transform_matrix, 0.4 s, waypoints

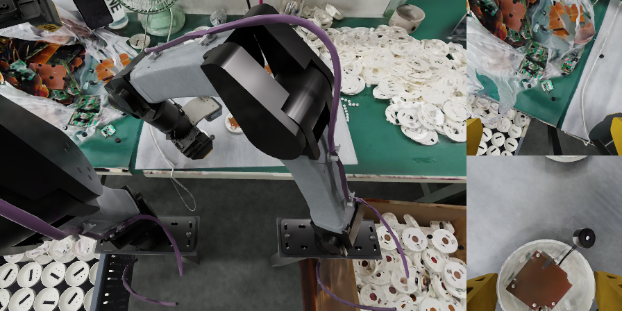R 224 107 243, 21 -27 -94, -75 -66 2, 65. L 237 343 523, 44 18 -88, 40 -92 1, 93. Camera -85 9 768, 45 1 -89, 2 -100 0
right matrix: 0.629 -0.747 0.214 0.224 -0.698 -0.664 -0.268 0.107 0.343 0.019 -0.939 0.243; gripper: 0.065
left matrix: 0.803 0.400 0.442 0.237 0.357 -0.916 0.181 0.343 0.478 0.013 -0.878 0.523; gripper: 0.093

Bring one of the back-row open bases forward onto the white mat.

right matrix: 0.638 -0.739 0.217 0.220 -0.691 -0.673 -0.264 0.107 0.341 0.019 -0.940 0.229; gripper: 0.051
left matrix: 0.804 0.397 0.442 0.237 0.354 -0.918 0.180 0.343 0.477 0.012 -0.879 0.523
